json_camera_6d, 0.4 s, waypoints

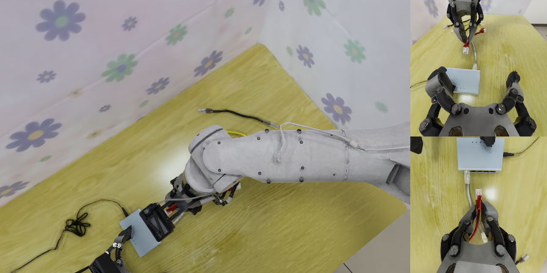R -66 163 687, -38 52 76, -61 -76 21, 10. L -125 260 664, 73 -56 39, 66 72 -22, 120. Camera 758, -1 -26 -96
{"right": {"position": [-0.066, 0.163, 0.687], "rotation": [-0.693, 0.386, -0.610, -0.612, -0.761, 0.214], "gripper": 0.010}, "left": {"position": [-0.125, 0.260, 0.664], "rotation": [0.160, -0.415, -0.895, 0.659, 0.720, -0.216], "gripper": 0.120}}

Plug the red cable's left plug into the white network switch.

{"right": {"position": [-0.076, 0.183, 0.697], "rotation": [-0.691, 0.389, -0.609, -0.615, -0.759, 0.214], "gripper": 0.000}, "left": {"position": [-0.124, 0.274, 0.678], "rotation": [0.187, -0.448, -0.874, 0.653, 0.722, -0.230], "gripper": 0.120}}
